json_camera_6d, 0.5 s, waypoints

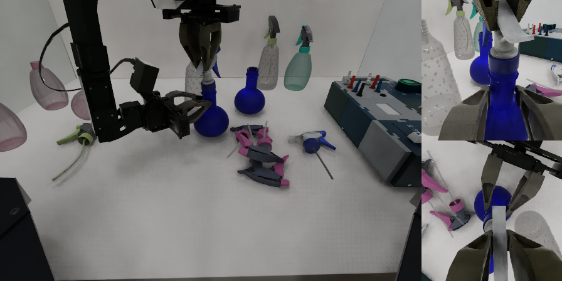R -16 -158 436, 2 81 59, -82 -33 48, 13. L -15 -85 486, 83 -30 47, 56 49 -67, 27. Camera 310, -1 -80 -60
{"right": {"position": [-0.016, -0.158, 0.436], "rotation": [-0.577, 0.494, -0.651, -0.817, -0.327, 0.475], "gripper": 0.013}, "left": {"position": [-0.015, -0.085, 0.486], "rotation": [0.027, -0.817, -0.576, 0.560, 0.489, -0.669], "gripper": 0.027}}

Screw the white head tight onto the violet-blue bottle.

{"right": {"position": [-0.018, -0.159, 0.435], "rotation": [-0.825, 0.345, -0.448, -0.565, -0.479, 0.672], "gripper": 0.000}, "left": {"position": [-0.015, -0.085, 0.485], "rotation": [0.027, -0.817, -0.576, 0.552, 0.492, -0.673], "gripper": 0.000}}
